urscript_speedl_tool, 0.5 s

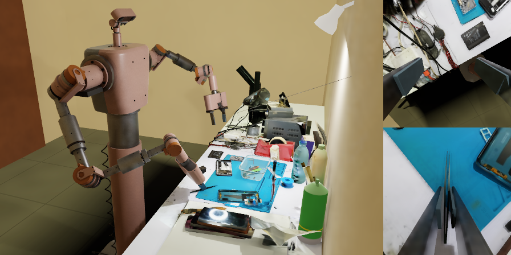R 47 743 1284, 46 86 24, 47 0 -88, 8. L 155 615 1786, 17 97 -20, -76 0 -64, 78. Camera 762, 0 34 94, 100 0 0

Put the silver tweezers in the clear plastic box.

speedl(in_tool([0.009, 0.005, -0.006, -0.01, 0.03, 0.00]), a=5) # right
rq_move(255) # right
speedl(in_tool([0.000, 0.000, 0.000, 0.00, 0.00, 0.00]), a=5) # left
rq_move(0) # left
